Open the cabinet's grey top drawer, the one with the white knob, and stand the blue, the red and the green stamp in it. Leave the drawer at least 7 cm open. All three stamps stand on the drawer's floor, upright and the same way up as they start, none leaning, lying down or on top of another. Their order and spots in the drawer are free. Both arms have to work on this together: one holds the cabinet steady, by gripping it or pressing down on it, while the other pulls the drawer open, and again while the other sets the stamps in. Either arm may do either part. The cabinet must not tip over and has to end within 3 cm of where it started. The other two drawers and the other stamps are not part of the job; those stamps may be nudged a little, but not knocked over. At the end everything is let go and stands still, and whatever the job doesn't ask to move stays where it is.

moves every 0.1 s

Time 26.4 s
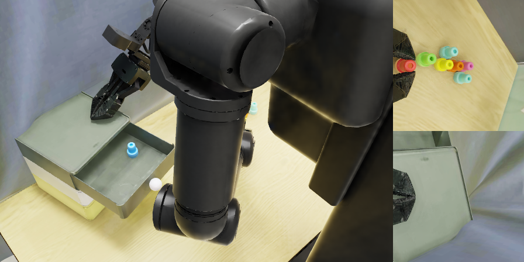C550 R439688415435560452441500580000e560620465 L533736445517571569597500476018e504646328

R501504501 L498484497
R501504501 L496469491
R501503501 L492458486500498499490
R501503501 L475456479501495499490
R502503501 L461460473501493500490
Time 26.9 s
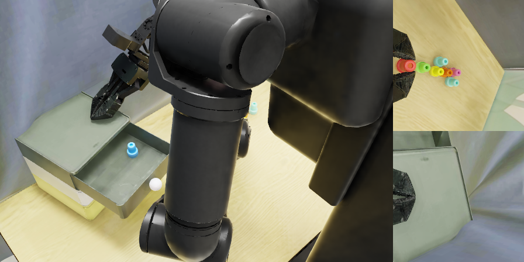C550 R439688415435559452441500580000e560620465 L525718439514570570598500480018e500642317

R502503501 L451465467500491501490
R501503501 L452464468500490500490
R501503501 L454462468500488500490
R501503501 L454460469500487500490
R501503501 L458457470499485500490
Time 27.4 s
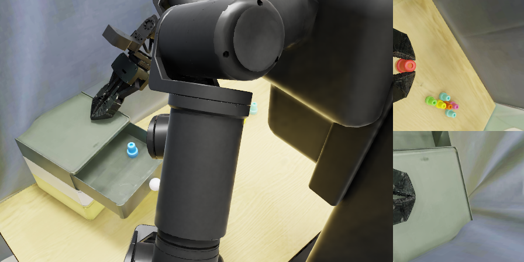C550 R439688415435559452441500580000e560620466 L501698423500570571600500500018e497631298

R502503501 L458455471499483501490e525479471
R502503501 L460455470500483500490e532479473
R501503501 L457459467500482499490
R501503501e497496503 L451469464500481500490
R501503501e497495503 L447477461500481500490
